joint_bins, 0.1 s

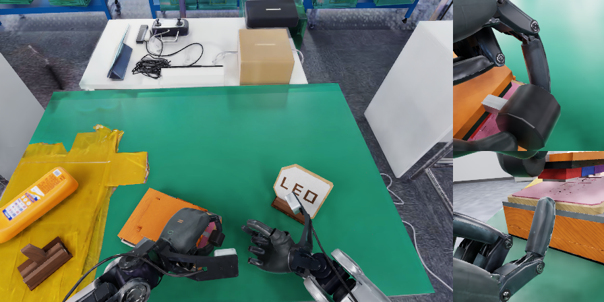R joints -13 -15 36 -79 -80 -13 30, 381 -83 106, 31 91 28, 12 25 -96, 29, tips 76 129 62, 55 130 143, 33 95 74, 11 104 76, -11 113 68. L joints -20 8 -51 -85 -42 -6 14, 351 -4 115, 9 -53 -84, -80 47 -38, 28, tips 47 -127 88, 4 -135 148, -10 -96 73, -31 -98 75, -50 -97 68. Camera 153 -23 734, 59 -2 -81, -2 -100 1

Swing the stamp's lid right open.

128 128 128 128 128 128 128 81 128 128 128 128 128 128 128 128 128 128 128 128 128 128 128 128 127 128 132 128 131 125 38 128 128 128 128 128 128 128 128 128 128 128 128 128 128 128
